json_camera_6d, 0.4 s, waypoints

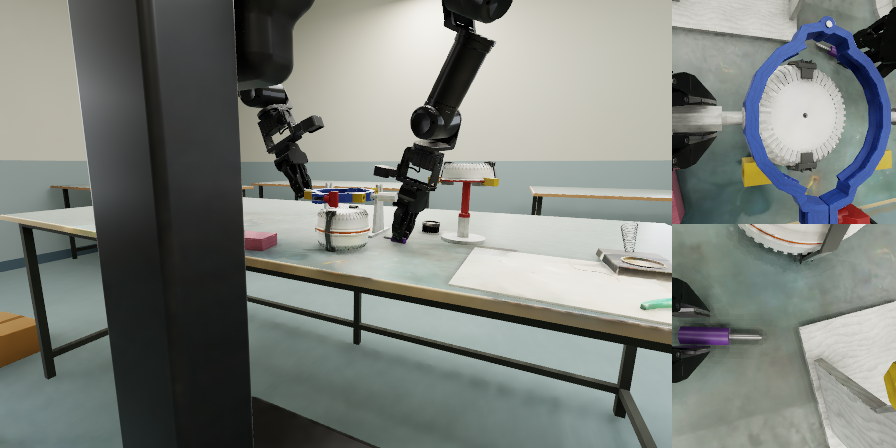R 180 30 919, -18 92 35, 70 -12 70, 24. L -88 -88 922, 37 93 -4, -49 16 -85, 21. Camera 212, 0 -98 -18
{"right": {"position": [0.180, 0.030, 0.919], "rotation": [-0.688, -0.372, 0.622, 0.702, -0.124, 0.702], "gripper": 0.024}, "left": {"position": [-0.088, -0.088, 0.922], "rotation": [0.785, -0.340, -0.517, -0.494, 0.160, -0.855], "gripper": 0.021}}

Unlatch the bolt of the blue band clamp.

{"right": {"position": [0.177, -0.101, 0.891], "rotation": [-0.752, -0.329, 0.571, 0.636, -0.136, 0.760], "gripper": 0.036}, "left": {"position": [-0.088, -0.087, 0.922], "rotation": [0.785, -0.340, -0.518, -0.494, 0.161, -0.854], "gripper": 0.000}}
